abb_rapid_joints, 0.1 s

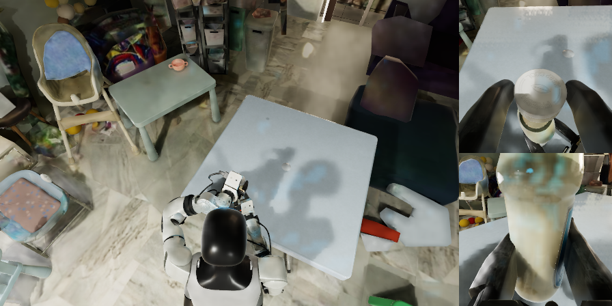R joints -10 -7 17 -15 5 8 -1, 326 -37 94, 93 37 -2, 37 -93 0, 35. L joints -81 32 -41 -24 -110 41 81, 321 -41 227, 81 -40 -43, -45 -89 -1, 41. Camera -125 -22 1077, 56 3 -83, 4 -100 -1
T_ROB_R: MoveAbsJ [-10.5,-7.2,17.0,-14.9,4.6,7.9,-0.6], vmax, fine, tool0;
T_ROB_R: g_MoveTo 35.3;
T_ROB_L: MoveAbsJ [-80.9,32.1,-40.6,-24.4,-109.7,41.0,80.6], vmax, fine, tool0;
T_ROB_L: g_MoveTo 40.9;

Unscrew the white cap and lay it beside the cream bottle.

T_ROB_R: g_MoveTo 0.0;
T_ROB_L: MoveAbsJ [-83.0,32.6,-39.6,-23.5,-112.1,41.3,82.1], vmax, fine, tool0;
T_ROB_L: g_MoveTo 0.0;
